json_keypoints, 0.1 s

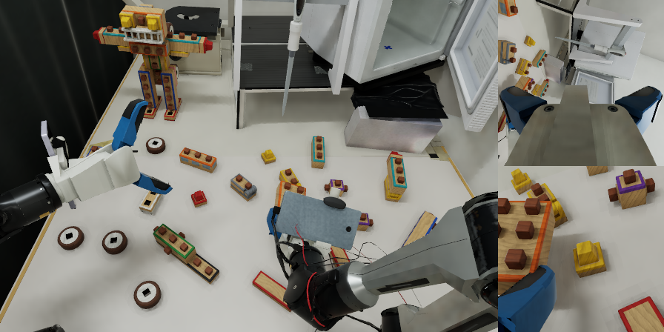R 280 -147 62, 86 -4 -51, -17 -96 -22, 59. L 313 109 252, 69 -72 -10, 29 15 94, 90. Camera -136 -16 705, 66 -5 -75, -3 -100 5
{"right": {"points": [176.6, -142.1, 122.3, 286.9, -109.0, 70.3, 273.1, -184.9, 52.8]}, "left": {"points": [230.6, 195.4, 264.2, 329.2, 117.4, 304.3, 297.0, 100.7, 200.6]}}

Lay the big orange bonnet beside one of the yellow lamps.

{"right": {"points": [166.7, -140.1, 110.4, 271.9, -121.7, 52.5, 270.3, -160.2, 50.1]}, "left": {"points": [230.7, 195.5, 264.1, 329.4, 117.5, 304.4, 297.0, 100.7, 200.3]}}
